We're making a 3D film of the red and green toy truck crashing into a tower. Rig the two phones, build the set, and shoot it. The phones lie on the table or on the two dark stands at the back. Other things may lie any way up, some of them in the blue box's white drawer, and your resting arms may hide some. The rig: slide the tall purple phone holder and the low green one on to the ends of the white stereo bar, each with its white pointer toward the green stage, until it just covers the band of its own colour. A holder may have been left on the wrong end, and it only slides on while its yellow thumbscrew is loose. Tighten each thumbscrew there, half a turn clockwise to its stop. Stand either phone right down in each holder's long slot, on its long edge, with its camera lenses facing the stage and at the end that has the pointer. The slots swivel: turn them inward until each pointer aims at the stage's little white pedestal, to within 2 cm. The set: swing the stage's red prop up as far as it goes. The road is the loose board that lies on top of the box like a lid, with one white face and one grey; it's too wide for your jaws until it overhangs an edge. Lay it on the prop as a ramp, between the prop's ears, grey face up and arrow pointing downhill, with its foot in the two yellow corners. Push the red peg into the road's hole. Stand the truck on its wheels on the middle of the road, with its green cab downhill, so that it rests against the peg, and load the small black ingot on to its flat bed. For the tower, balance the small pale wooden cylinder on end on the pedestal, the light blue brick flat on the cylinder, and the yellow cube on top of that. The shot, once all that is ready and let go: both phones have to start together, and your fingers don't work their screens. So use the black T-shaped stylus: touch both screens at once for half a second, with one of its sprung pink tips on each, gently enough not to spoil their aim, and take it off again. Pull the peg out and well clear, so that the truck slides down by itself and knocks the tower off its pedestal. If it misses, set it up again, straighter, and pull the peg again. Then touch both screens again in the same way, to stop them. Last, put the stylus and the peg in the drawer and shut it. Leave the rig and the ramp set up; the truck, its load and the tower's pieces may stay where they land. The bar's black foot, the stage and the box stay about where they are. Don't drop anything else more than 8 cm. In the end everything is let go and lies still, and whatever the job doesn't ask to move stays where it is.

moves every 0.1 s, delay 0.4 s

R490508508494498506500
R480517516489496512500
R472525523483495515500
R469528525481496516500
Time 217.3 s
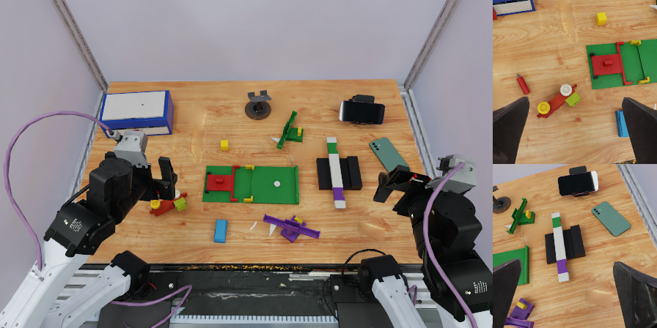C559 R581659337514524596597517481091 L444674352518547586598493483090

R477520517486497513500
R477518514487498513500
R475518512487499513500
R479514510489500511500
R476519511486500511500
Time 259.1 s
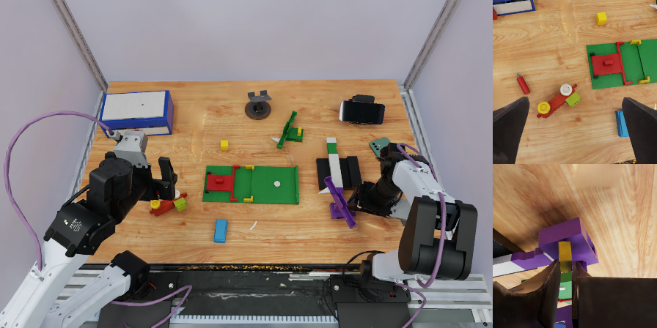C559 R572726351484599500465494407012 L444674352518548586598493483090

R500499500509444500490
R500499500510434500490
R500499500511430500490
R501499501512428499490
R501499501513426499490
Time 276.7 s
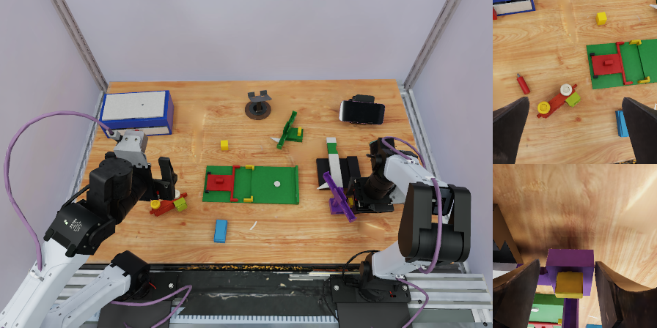C559 R575731356499600502500502400054 L444674352518548586598493483090

R500502500
R500502499
R500502499
R500502499
R500502499
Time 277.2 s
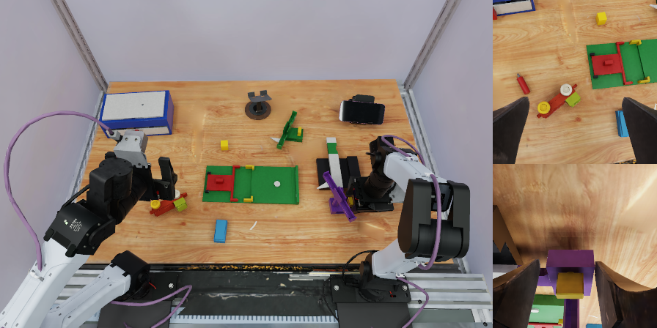C559 R575731356499600501500501400054 L444674352518548586598493483090

hold
hold
R500500504
R500500507
R500500511
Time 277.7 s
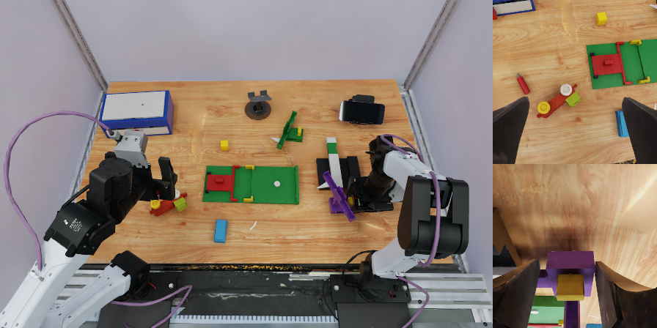C559 R575732356498600499500499400054 L444674352518548586598493483090

R500500512
R500500509
R501500508
R501500508
R501500508
R501500508
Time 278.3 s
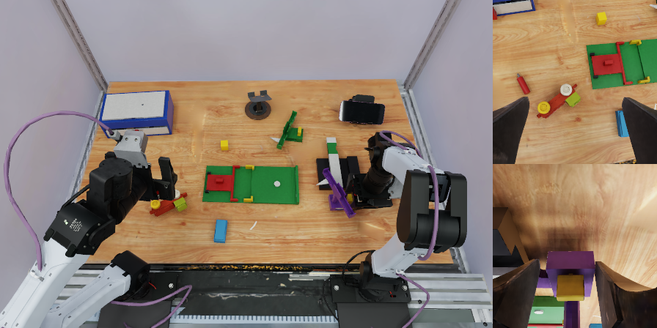C559 R575732360498600499500499400054 L444674352518548586598493483090

R500500507
R500499506
R500499505
R501499503
R501500502
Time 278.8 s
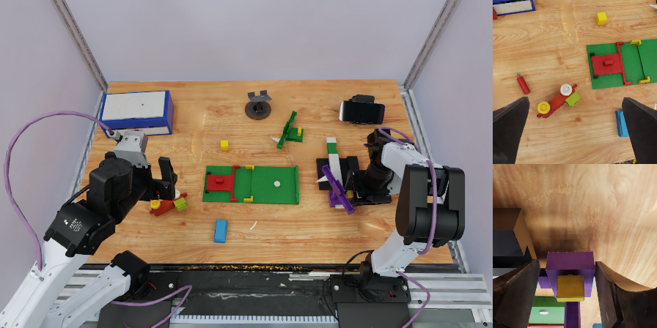C559 R575732362498600498500498400054 L444674352518548586598493483090

hold
hold
R501500500500500499483
R500500500500500499483
R501500500500500499488
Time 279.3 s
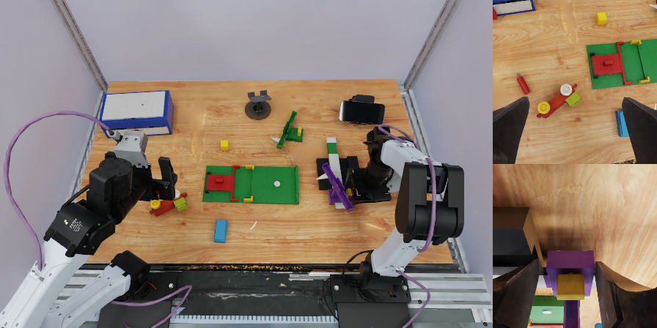C559 R575732363498600498500498400054 L444674352518548586598493483090

R501500500500500499494
R501501500500500499494
R501500500500500499494
R500501500500500499514
R501500500500500499512
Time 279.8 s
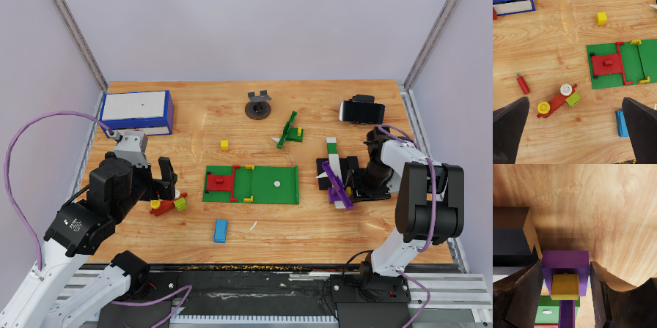C559 R575732363498600498500498400044 L444674352518548586598493483090

R500500500500500500510
hold
hold
hold
R499493494497501501500
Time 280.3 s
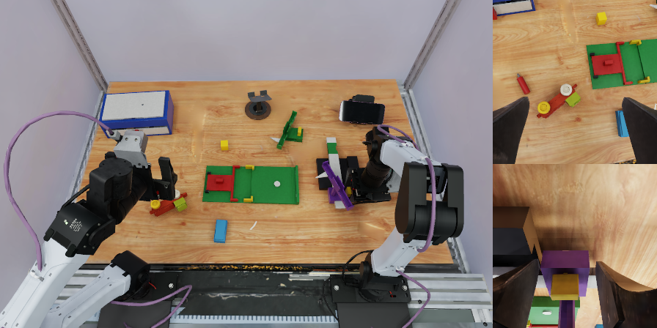C559 R575732363499600498500498400056 L444674352518548586598493483090

R497486488495501501500
R495477491497501501500
R492471493498501501500
R491470498501500500500
R491471501503499500500
R494480498
R497488494
R498492493
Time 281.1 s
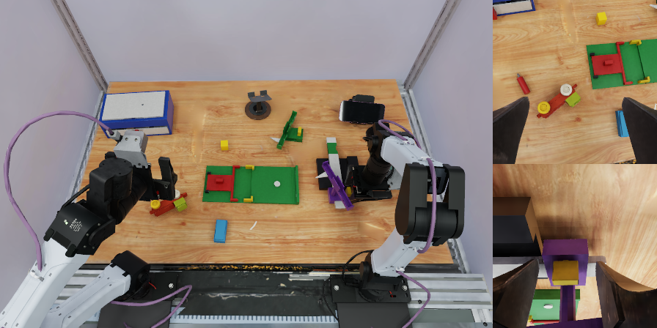C559 R573725365499600499500499400056 L444674352518548586598493483090

R498493494
R498493495
R498493495
R499494496
R499495498
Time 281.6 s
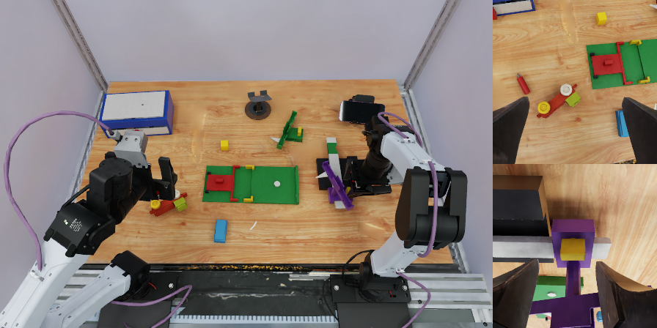C559 R572723365499600499500499400056 L444674352518548586598493483090

R499498499
hold
hold
hold
hold
